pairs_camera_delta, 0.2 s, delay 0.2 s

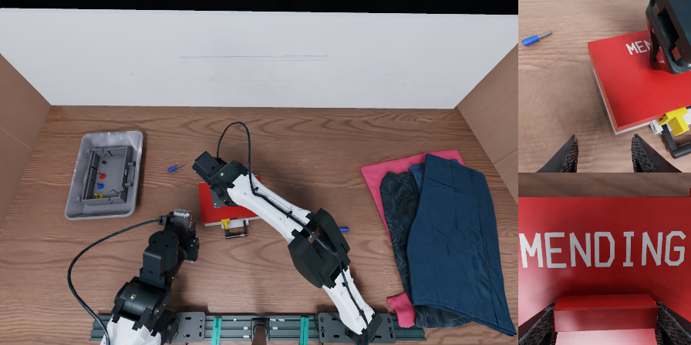R -84 75 846, -5 22 97, 99 -14 8, 56. L -191 143 740, 9 -45 89, 99 14 -3, 32. Camera 876, 1 -45 -89

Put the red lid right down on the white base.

R: position x=+1 y=+2 z=+2 rotation rx=-0.6 ry=-0.1 rz=+0.1 grip=+23 | L: position x=+0 y=+0 z=+0 rotation rx=+0.0 ry=-0.1 rz=+0.0 grip=+1
